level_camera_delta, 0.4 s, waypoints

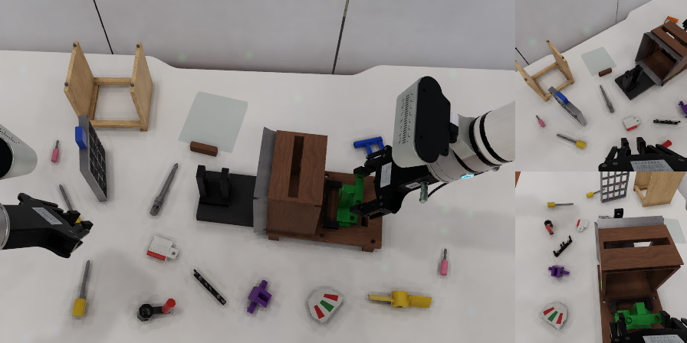R 145 685 323, -50 86 12, 17 -5 99, 52. L -213 599 239, 29 88 38, 79 0 -61, 16. Camera 776, 0 89 46, 100 0 0

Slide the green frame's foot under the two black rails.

R490500501500500500486 L500500500500500500501
